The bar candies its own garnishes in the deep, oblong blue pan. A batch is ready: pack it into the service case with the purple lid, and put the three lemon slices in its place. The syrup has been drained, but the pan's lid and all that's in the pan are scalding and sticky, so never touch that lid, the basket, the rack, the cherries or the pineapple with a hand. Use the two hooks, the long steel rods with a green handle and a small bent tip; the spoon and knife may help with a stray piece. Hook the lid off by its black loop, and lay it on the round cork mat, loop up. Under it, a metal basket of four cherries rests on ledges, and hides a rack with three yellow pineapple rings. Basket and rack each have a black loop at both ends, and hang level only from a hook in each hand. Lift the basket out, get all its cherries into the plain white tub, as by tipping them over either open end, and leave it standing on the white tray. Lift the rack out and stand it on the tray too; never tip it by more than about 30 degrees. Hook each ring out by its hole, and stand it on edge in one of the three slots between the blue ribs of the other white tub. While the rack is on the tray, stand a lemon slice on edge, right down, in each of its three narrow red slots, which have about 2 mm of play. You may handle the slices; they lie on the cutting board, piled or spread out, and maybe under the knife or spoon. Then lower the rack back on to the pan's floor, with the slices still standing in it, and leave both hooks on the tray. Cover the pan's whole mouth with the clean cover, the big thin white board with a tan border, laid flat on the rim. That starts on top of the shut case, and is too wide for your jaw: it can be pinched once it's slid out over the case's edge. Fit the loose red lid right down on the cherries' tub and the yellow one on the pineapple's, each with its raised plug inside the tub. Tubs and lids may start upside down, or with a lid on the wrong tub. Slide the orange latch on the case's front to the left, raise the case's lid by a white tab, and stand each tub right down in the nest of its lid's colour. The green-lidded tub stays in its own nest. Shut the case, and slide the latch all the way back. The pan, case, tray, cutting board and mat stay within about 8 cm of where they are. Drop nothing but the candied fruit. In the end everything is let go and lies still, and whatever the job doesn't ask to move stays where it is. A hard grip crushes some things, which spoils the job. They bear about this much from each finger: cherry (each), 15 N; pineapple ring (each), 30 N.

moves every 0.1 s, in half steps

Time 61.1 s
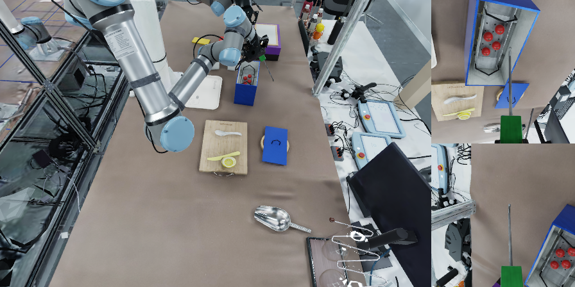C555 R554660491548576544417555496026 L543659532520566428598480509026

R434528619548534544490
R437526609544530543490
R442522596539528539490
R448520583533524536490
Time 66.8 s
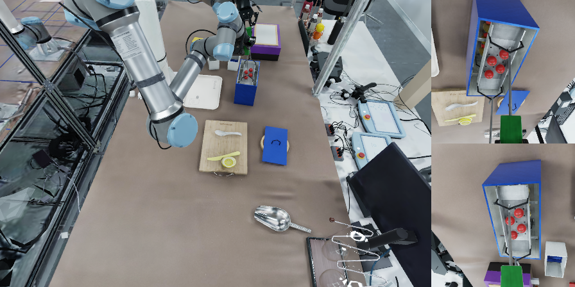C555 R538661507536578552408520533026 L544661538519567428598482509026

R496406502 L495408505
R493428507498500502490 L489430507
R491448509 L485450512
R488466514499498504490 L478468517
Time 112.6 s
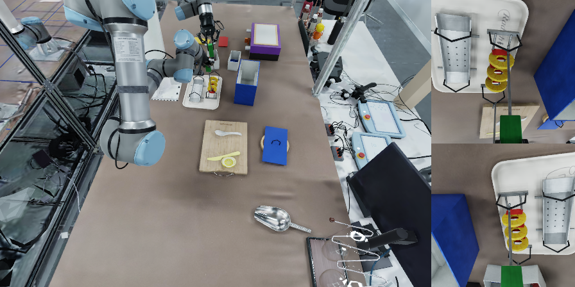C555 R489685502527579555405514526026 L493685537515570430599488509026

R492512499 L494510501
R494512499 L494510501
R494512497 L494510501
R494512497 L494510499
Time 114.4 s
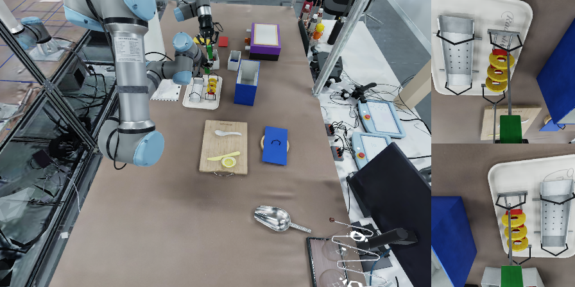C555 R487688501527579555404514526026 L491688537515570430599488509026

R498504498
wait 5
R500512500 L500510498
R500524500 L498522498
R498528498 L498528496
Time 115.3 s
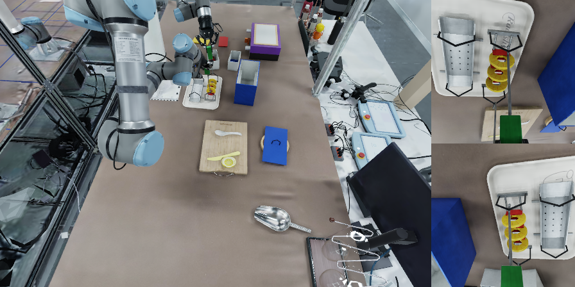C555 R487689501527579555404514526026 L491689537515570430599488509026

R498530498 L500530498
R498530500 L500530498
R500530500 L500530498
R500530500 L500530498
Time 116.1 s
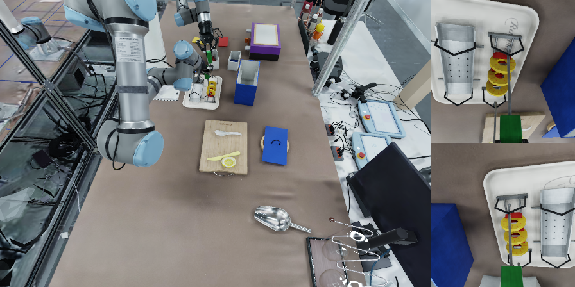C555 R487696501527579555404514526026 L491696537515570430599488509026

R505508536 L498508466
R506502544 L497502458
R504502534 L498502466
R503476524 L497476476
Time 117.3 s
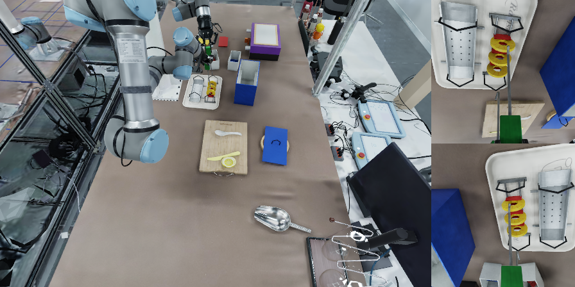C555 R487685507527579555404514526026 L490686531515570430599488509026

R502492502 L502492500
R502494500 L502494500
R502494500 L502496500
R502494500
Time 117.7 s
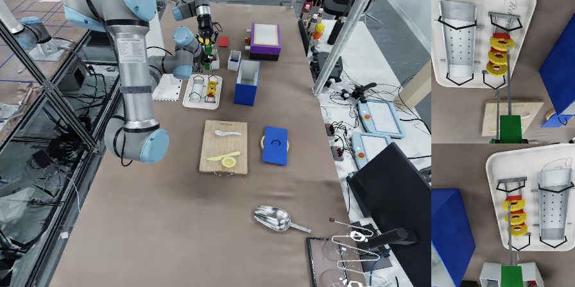C555 R487685507527579555404514526026 L490685531515570430599488509026

R500496500
R500496500
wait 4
R491470479489502505490
R481440458479504511490
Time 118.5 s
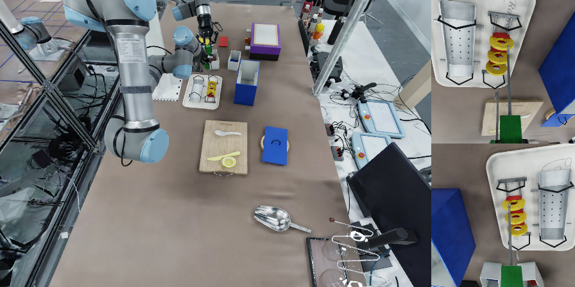C555 R487684506526580554404514526026 L490684531515570430599488509026

R472412439470504516490
R464394426464506519490
R461384418460506519490
R459380412460506519490
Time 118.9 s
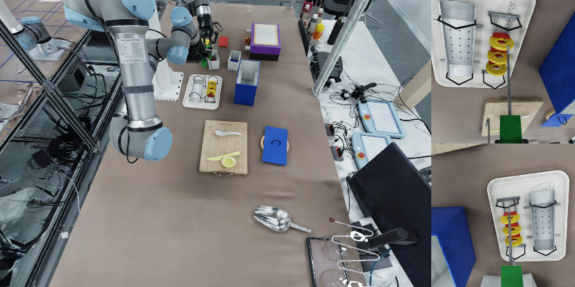C555 R483672498521589541404511526026 L490685531515570430599488509026

R467408432470504516490
R478438452479504511490
R486464471489502505490
R492482487494502503490
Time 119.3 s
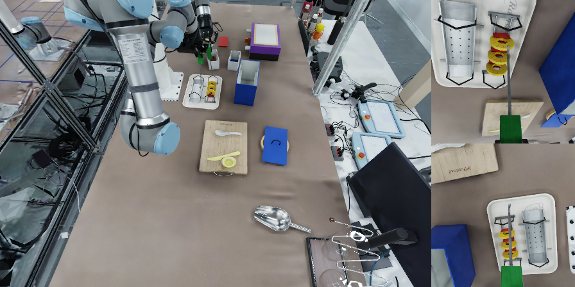C555 R480663491517593531404509527026 L490685531515570430599488509026

R497492494
R498496498
hold
hold
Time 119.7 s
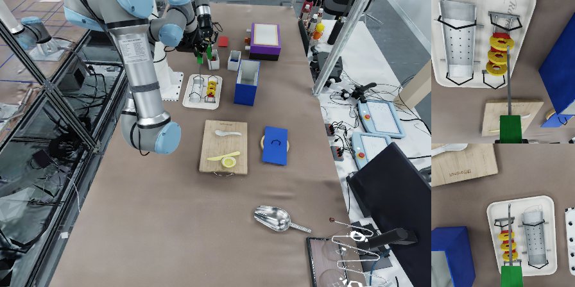C555 R480663491517594531404509527026 L490685531515570430599488509026

hold
R502518498494500503490
R500568486481504510490
R495640464463508523490
R481718432438514536490
R482692438445514531490
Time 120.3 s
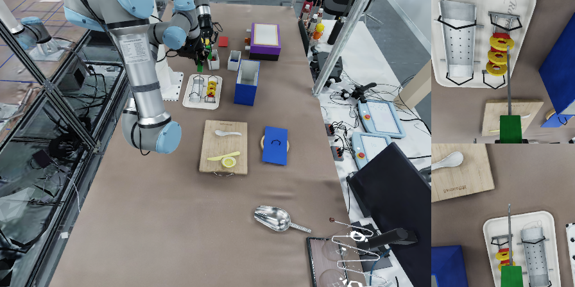C555 R480677487510598517404505529026 L490685531515570430599488509026

R464734404430518539490
R443758368415520545490
R447710386428516537490
R427724352415520543490
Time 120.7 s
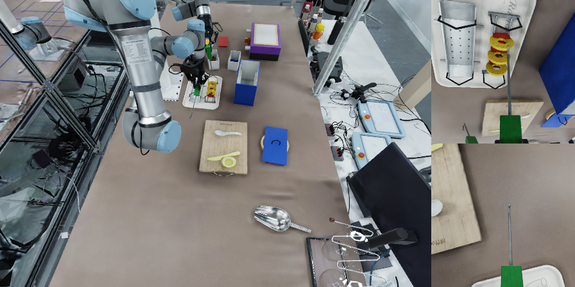C555 R475705474494599486407499536026 L490685531515570430599488509026

R441658386438514532490
R423666356424516536490
R409660334416518539490
R397650320408518540490
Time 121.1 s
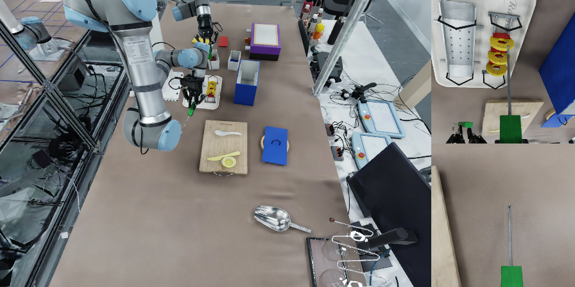C555 R466726457478588458410498543026 L490685531515570430599488509026

R400624327414516537490
R416588361431514529490
R442554407452508518490
R465530444471506512490
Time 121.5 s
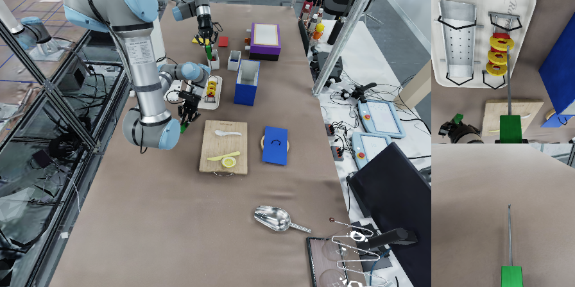C555 R456738439465568435412500548026 L490685531515570430599488509026

R480516470485502506490
R490508485492502503490
R495504495
R498502498
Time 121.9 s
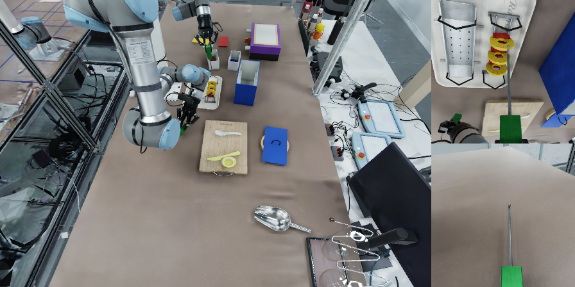C555 R454739436463564433413501549026 L490685531515570430599488509026

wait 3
R498506498
R498510498
R498512498
R498514500
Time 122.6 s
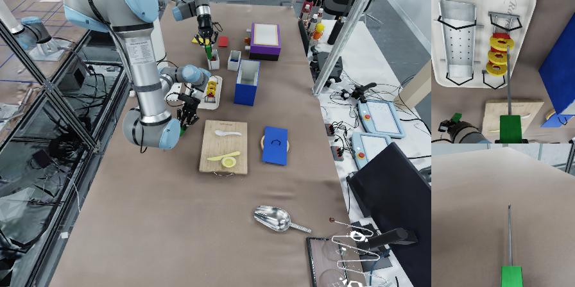C555 R454739436463564432413501549026 L490685531515570430599488509026

R498514500
R500514500
R500514500
R500512500
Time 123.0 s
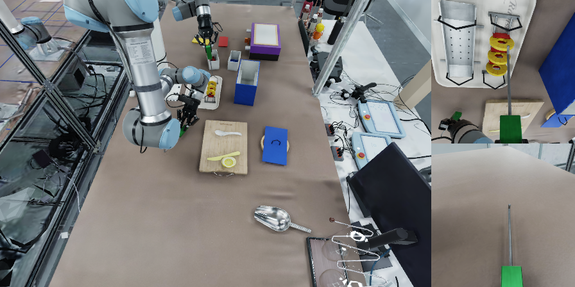C555 R454741436463563432413501549026 L490685531515570430599488509026

R500510500
R500510502
R500510502
R500510502
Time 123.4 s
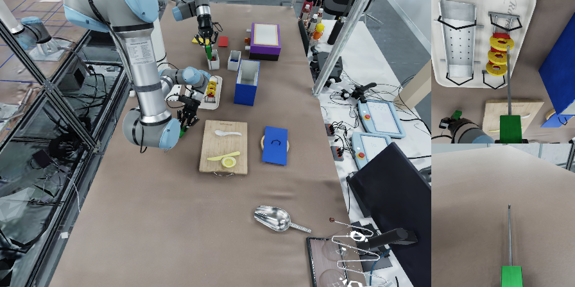C555 R454742436463563432413501549026 L490685531515570430599488509026

R498510500
R498510500
R498508500
R500508500
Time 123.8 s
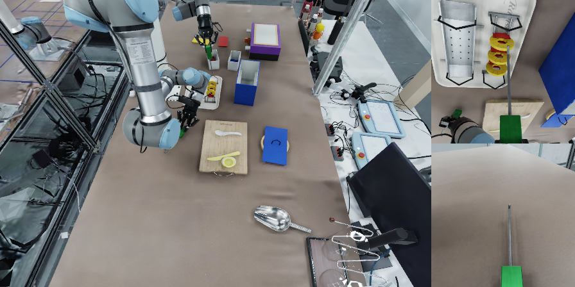C555 R454743436463563432413501549026 L490685531515570430599488509026

R500508500
R500508500
R500506500
R500504500
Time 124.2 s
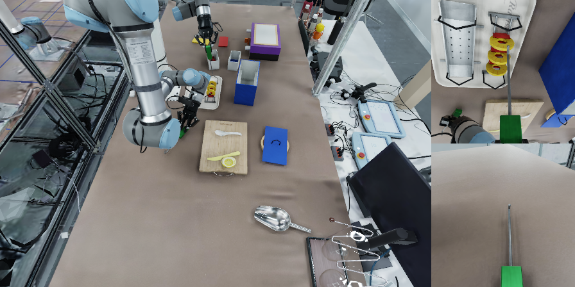C555 R454744436463563432413501549026 L490685531515570430599488509026

R498504502
R498502502
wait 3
R500500500502500500523
R500500500502500500523
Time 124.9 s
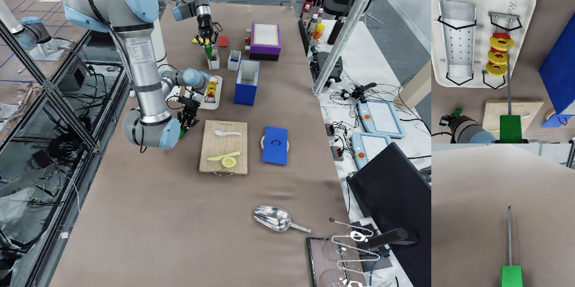C555 R454744436463564432413501549026 L490685531515570430599488509026

R500500500500500500523
R500500498500500500523
R500500498500500500519
hold
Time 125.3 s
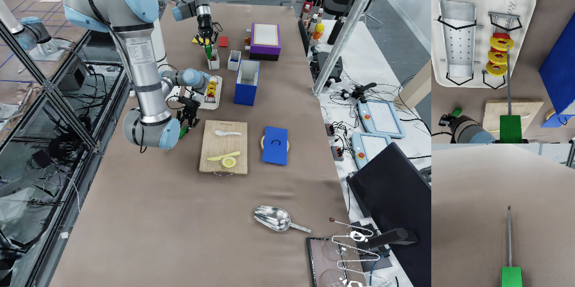C555 R454745437463564433413501549049 L490685531515570430599488509026

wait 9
R500474500
R500450500
R500426500
R502410498
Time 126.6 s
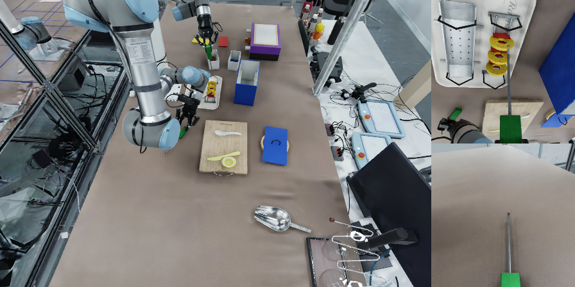C555 R454741436463564433413501549048 L490685531515570430599488509026

R502428498
R502448498
R502470498
R502484498
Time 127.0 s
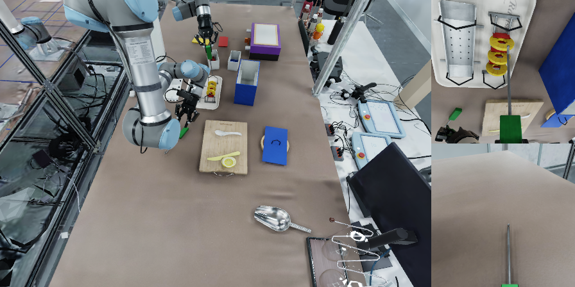C555 R454733437463564433413501549048 L490685531515570430599488509026

R502492498
R502496498
hold
hold
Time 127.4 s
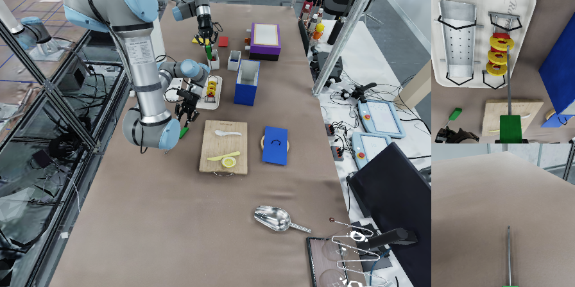C555 R454732436463564433413501549048 L490685531515570430599488509026

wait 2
L498496482500504500490
L492482438498512500490
L487460381496522501490
L481440333494530501490
L476422313494534501490
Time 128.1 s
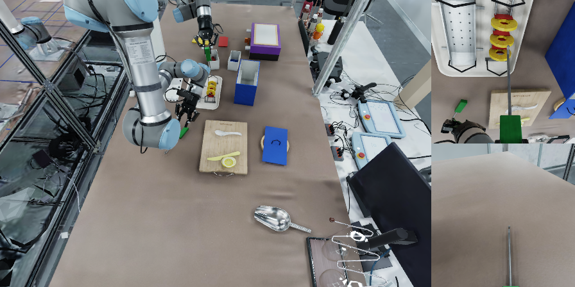C555 R454732436463564433413501549048 L489680519509569428599489502026

L477424336494532499490
L483442383496522499490
L489462429498514498490
L495480462498508500490
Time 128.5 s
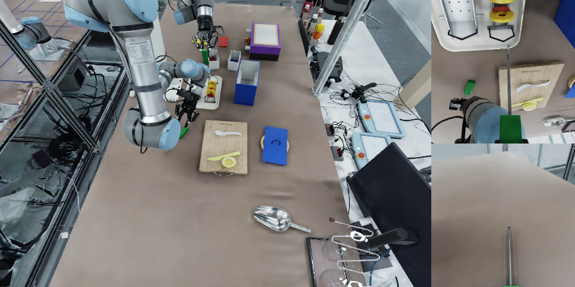C555 R454732436463564433413501549048 L486673504502567426599488492026

L498492482
L499498492
L499500496
hold
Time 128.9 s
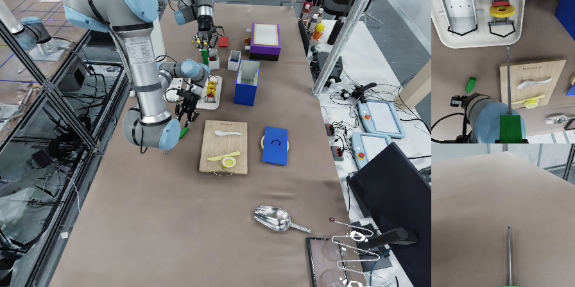C555 R454732436463564433413501549048 L486672502500567425599488490026

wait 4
L502512500
L502524500
L500536500
L500536502
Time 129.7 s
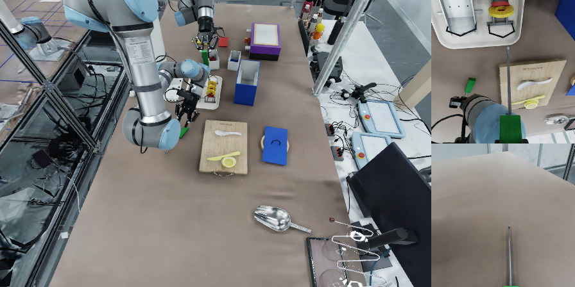C555 R454732436463564433413501549048 L487674502501566425599488490026

L498542502
L498544502
L498548502
L496542502
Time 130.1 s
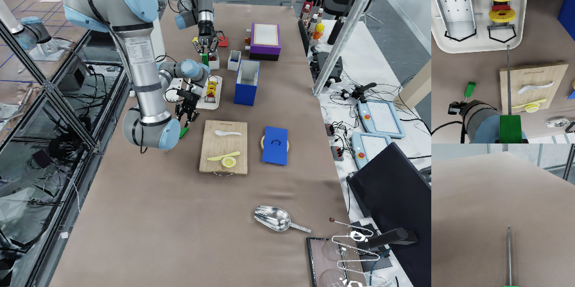C555 R454732436463564433413501549048 L487679502501566425599488490026

L496544502
L496546502
L498548502
L498542502
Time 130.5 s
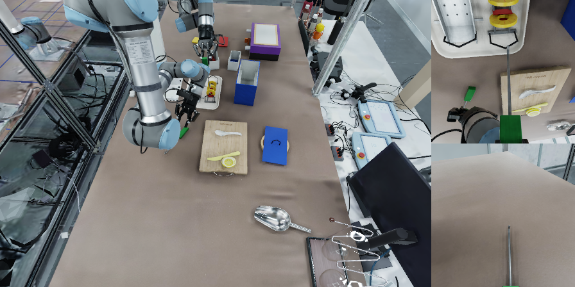C555 R454732436463564433413501549048 L487684502501566425599488490026

L498544502
L498544502
L498548502
L496542502
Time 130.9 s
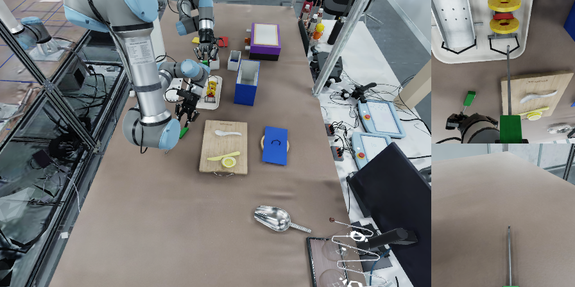C555 R454732436463564433413501549048 L487689502501566425599488490026

L496544502
L497544504
L497548504
L499542504
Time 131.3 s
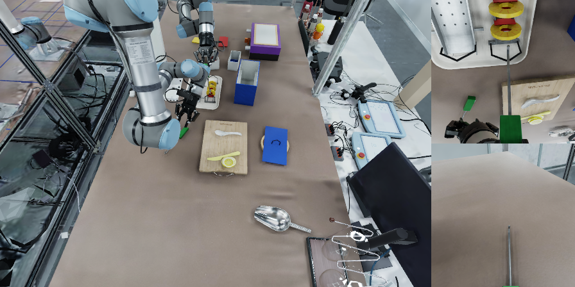C555 R454732436463564433413501549048 L487694502501566425599488490026

L499544504
L499544504
L499548504
L497542504
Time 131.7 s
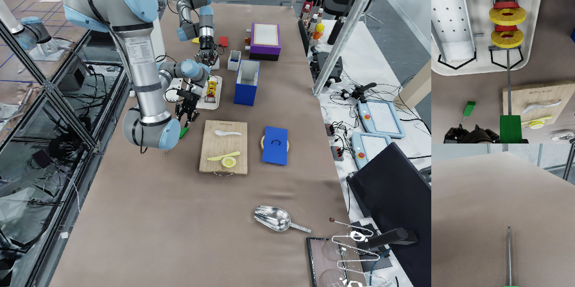C555 R454732436463564433413501549048 L487699502501566425599488490026

L497532506
L497520510
L498512512
L498506514
